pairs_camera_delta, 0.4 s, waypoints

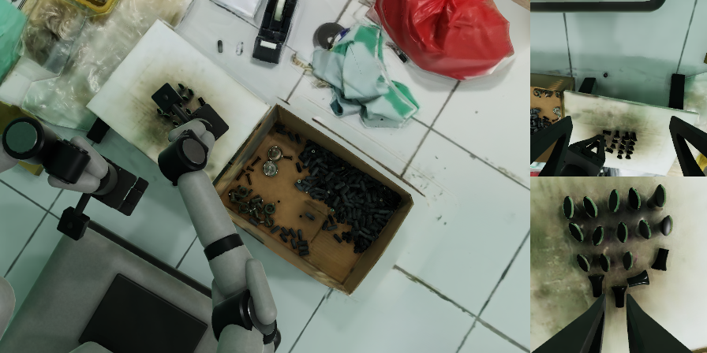R -137 -97 1332, -13 -17 98, 75 -67 -2, 18. L -272 14 1190, 3 12 99, -87 -49 9, 89. Camera 1462, 0 -8 -100

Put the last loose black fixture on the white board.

R: position x=+13 y=+14 z=-49 rotation rx=-0.3 ry=+0.6 rz=+0.2 grip=+42
